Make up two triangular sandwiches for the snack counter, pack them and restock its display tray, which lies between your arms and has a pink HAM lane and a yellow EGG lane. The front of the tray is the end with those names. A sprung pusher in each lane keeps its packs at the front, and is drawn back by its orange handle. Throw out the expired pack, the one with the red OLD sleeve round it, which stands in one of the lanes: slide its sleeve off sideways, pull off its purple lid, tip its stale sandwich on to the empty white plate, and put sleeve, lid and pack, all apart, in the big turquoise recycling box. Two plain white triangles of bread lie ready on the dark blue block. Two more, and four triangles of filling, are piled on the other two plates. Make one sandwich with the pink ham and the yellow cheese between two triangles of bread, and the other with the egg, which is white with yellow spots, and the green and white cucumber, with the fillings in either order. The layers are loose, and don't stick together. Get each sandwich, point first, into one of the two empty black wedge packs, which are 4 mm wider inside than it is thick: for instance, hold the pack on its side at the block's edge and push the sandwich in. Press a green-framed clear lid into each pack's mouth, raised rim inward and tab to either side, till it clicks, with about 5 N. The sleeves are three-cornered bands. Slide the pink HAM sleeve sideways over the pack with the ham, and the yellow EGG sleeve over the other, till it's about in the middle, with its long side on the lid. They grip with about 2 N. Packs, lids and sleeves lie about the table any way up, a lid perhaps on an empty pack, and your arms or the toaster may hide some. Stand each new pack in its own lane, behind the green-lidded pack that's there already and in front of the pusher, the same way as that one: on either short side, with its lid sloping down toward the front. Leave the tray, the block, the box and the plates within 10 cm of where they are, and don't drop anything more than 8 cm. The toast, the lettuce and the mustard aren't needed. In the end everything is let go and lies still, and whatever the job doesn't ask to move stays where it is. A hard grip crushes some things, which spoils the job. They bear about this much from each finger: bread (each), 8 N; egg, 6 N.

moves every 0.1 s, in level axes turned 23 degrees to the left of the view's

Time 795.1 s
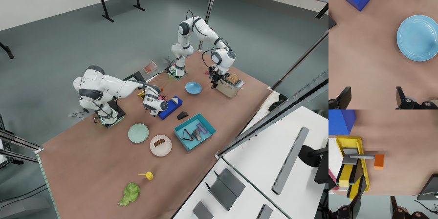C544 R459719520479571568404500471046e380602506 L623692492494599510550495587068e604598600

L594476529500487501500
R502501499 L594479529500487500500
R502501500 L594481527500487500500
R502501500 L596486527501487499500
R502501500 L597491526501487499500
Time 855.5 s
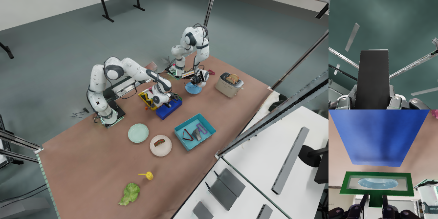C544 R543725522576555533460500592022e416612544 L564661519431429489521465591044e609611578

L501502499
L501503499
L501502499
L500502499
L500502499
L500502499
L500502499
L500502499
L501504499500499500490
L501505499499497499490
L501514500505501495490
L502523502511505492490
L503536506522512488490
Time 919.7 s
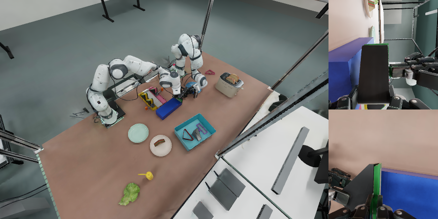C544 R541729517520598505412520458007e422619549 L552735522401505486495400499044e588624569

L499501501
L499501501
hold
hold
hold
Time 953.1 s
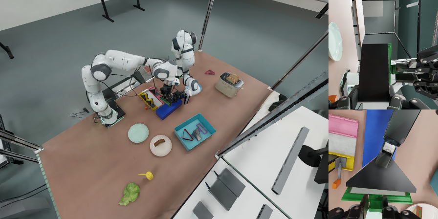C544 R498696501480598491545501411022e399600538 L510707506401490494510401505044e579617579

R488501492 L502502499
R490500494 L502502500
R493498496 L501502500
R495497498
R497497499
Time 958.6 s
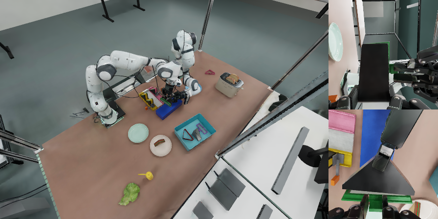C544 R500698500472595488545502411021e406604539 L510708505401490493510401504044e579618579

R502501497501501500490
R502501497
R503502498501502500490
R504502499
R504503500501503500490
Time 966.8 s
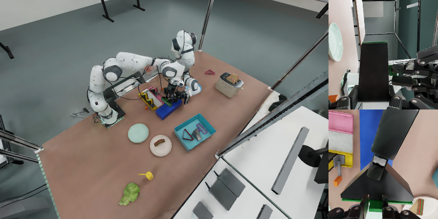C544 R503700501464593489540504409021e414611539 L510708506401490494510401504044e579618579

R500501504496498500490
R500501504495498500490
R499501503495498500490
R499501503495498500490 L502500499
R498501502495498500490 L503500498
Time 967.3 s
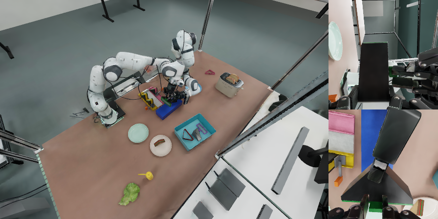C544 R503700502465593488541504409021e414611540 L509708506401489494510401505044e578618579

R498501501495498500490 L503500498
R498501501495498500490 L503500498
R498501501495498500490 L503500498
R498501501495498500490 L503500498
R498501501495498500490 L503500498
R498501501495498500490 L503500498
R497501501495499500490 L503500498
R497501502495499500490 L503501499
R497501502495499501490 L502501499
R497501502495499501490 L502501499
R496501502495499501490 L502501499
R496501502495499501490 L502501499
R496501502495499501490
R496501502495499501490
R496501503495499501490
R495501503495499501490
R495501503495499501490
R495501503496499501490
R495501503496499501490
R495501503497499501490
R496501502497499501490
R497501502498499501490
R497500502
R498500501499500500490
R498500501
R498500501
R498500502
R498500502
R498500502
R498500502
R498500502
R498500502
R498500502
R498500502
R498500501
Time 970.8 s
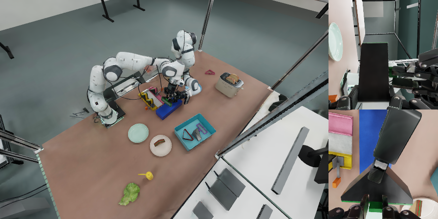C544 R504700502466593487542503409021e414611540 L510708506401489493510401504044e579618579

R498500501
R498500501
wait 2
R498499499
R498499499
R498499499500500500528
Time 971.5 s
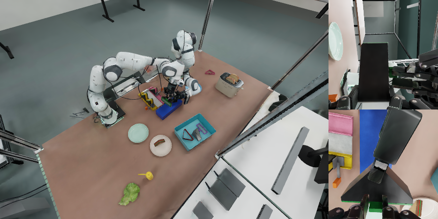C544 R504700502466593487541503409021e414611540 L510708506401489494510401504044e579618579

R498499499500500500528
R498499499500500500528
R498498499500500500520 L500502499
R499496497500500500507 L499504501
R499496495 L498505502
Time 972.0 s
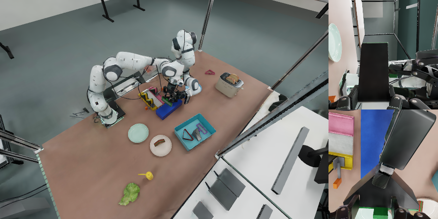C544 R504701503465593487542503409049e414611540 L511707505401489493511401504044e579617579

R499496495 L498505502
R499496496 L498505502
R499496497 L498505502
R499496498 L498505502
R500496499 L499506502
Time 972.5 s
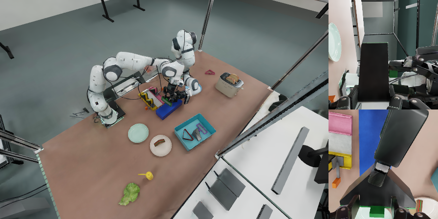C544 R504700502465593487541502409049e414611540 L510707505401489493511401504044e579617579

R500497500 L499506501
R500497501 L500505501
R500498501 L500505500
L500505500
L500505500
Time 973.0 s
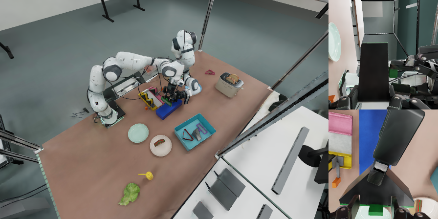C544 R504700501466593487541502409049e414610540 L510707505401489493511401504044e579617579

L500505500
L500505500
L500504500
L500502500
hold
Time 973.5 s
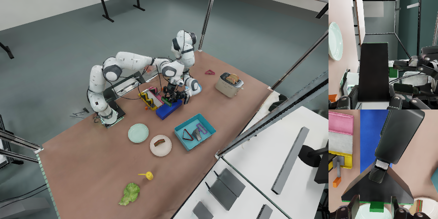C544 R504700502465593487542503409049e414610540 L510708506401490493510401503044e579618579

hold
hold
R501498500
R502496500
R504491501
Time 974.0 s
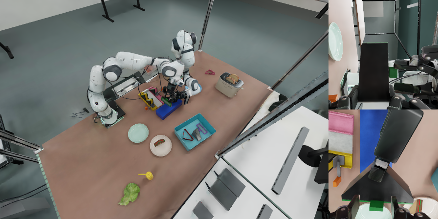C544 R504699502465593487542503409049e414610540 L510708506401490493510401504044e579618579

R506487502
R510480503
R513474504
R517477506499505498534 L505502501
R522482508499508498534 L509504503
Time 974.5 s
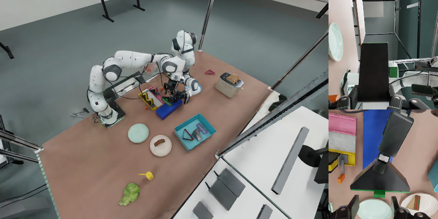C544 R505690503466593487541502409056e414611540 L511708506401490493510401504044e579618579

R526495511499515496534 L522510509501499498490
R529507514499520495520 L534517516501499497490
R532516517499524494508 L547523524502498495490
R532520518500526494500 L555525530503499495490
R532520518500527494500 L559523533503499495490
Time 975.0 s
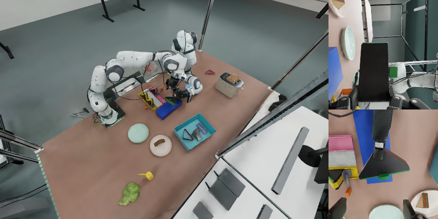C544 R512689507469595491519497402084e418614540 L523717509401497490502400503044e581617578

R533518517499527493500 L560521534503499496490
R534517516499527493500 L560519533503499497490
R535516517499526492500 L559518533503499497490
R536517517499526491500 L552518531503499498490
R536517517498526491500 L546519528503499499490
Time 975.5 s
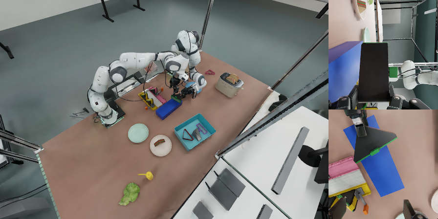C544 R520693512473596497488494401084e422619540 L544726518401506486494400500044e585617576

R535519517498526491500 L533520523
R534521518498525492500 L524521520
R533524518498524492500 L516520516501502502490
R532526517498523492500 L511519514501503503490
R531527516498522492500 L507515511501503503490
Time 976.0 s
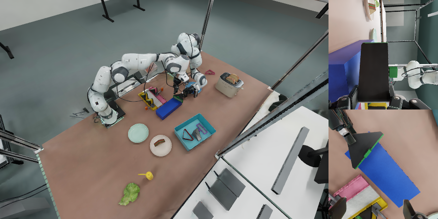C544 R528698516480598501460493409084e424621541 L552734522402508484492400499044e586622571

R530528516498522492500 L505511508501503503490
R528528516498522493500 L503508506501503503490
R527529516498522493500 L502505505501502504490
R526529516498522493500 L501503505501502504490
R526529515499522492500 L501502504501502504490
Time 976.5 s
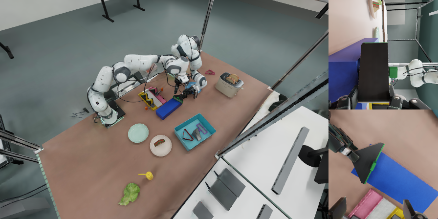C544 R535706520487599501439493421084e427625544 L552738522401509485491400499044e585625569

R525529515499522492500 L501500504501501504490
R524528514499523492500 L501501504500501504490
R523528514498523493500 L501500504500501503490
R524528514498523493500 L502500504501501503490
R523526514498521493500 L502500504501501503490
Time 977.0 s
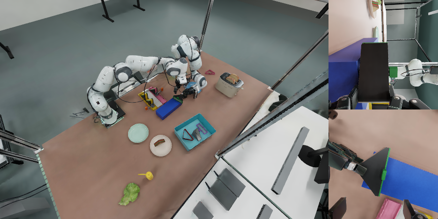C544 R542714525493600501421495439084e429628547 L552738522401508486492400499044e585626568

R522525512499519493500 L502500504501501503490
R518519509499515494500 L502500504501501503490
R514515507499512495500 L502500504
R511510505500508496500 L501499503
R509507504500506496500e501501504 L500498502
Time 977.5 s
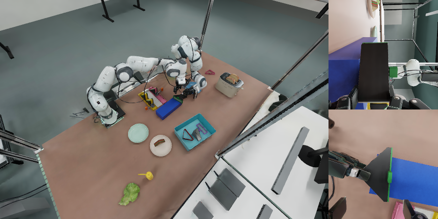C544 R545719527496600499414497449084e431630549 L553739523401505486495400498044e587627567

R508505503501505496500 L499498501
R508505503501504496500 L499498501
R506506503501504497500 L499498501
R505506503501503497500 L499498501
R504506504501503498500
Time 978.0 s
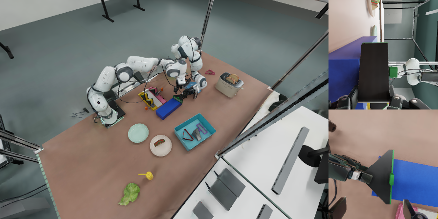C544 R547719526499600499413498452083e431630549 L553739523401505487495400498044e587627566

R503504504
R502502504
R501501503
hold
hold
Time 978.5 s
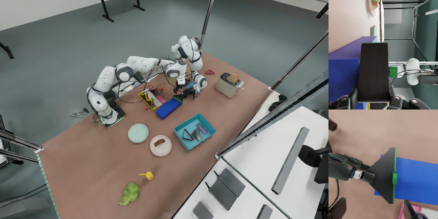C544 R547720528500600501412500453083e431630549 L553739523401505487495400498044e587627566

hold
R500499498
R500499498
R500500498
hold
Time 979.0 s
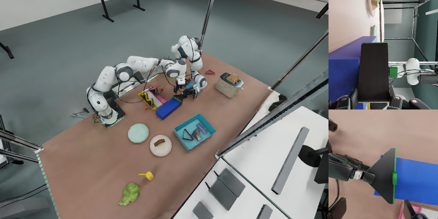C544 R547720528500600500412500453083e431630549 L552739523401505487495400498044e587627566

hold
hold
hold
hold
hold
hold
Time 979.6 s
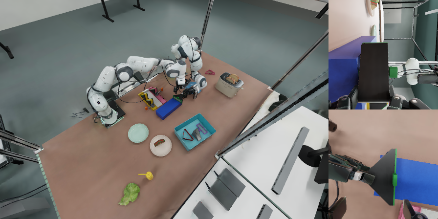C544 R547720528500600500412500453083e431631549 L552738524401505487495400499044e587627567

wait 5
L500501499
L500502499
L500502499
L500502499
L500502499500500500524
L500502499500500500524
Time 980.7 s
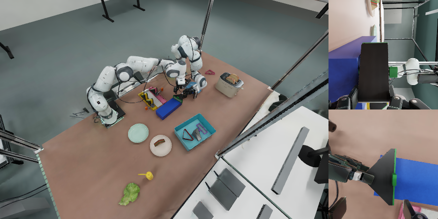C544 R547720528500600500412500453083e431631549 L552738524401505487495400499047e587627567

L500502499500500500524
L500502499500500500518
L500502499500500500506
L500502499
L500502499
L500502499
L500502499
L500502499
L500502499
L500502499
L500502499
L500502499
L500502499
L500502499
L502502500
L505502500
L509502501
L514502501
